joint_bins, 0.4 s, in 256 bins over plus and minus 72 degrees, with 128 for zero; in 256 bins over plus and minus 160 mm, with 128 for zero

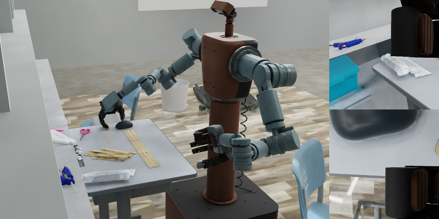R joints 140 -72 16 77 -1 -65 -119, 509 -320 43, -51 -10 -85, -77 49 40, 85, tips -76 -61 117, -96 -156 118, -75 -173 114, -14 -82 63, 5 -92 53. L joints -93 -52 -126 80 -105 -132 -15, 358 419 150, 94 -1 -33, -1 -100 0, 147, tips -81 47 121, -118 210 87, -92 222 82, -12 82 61, 8 92 53. Camera 938 1682 849, -32 -88 -34, -94 34 0

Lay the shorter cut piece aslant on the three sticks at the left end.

129 128 129 130 129 126 126 154 128 128 128 128 128 128 128 128 128 128 128 128 128 128 128 128 128 128 128 128 128 128 254 128 128 128 128 128 128 128 128 128 128 128 128 128 128 128
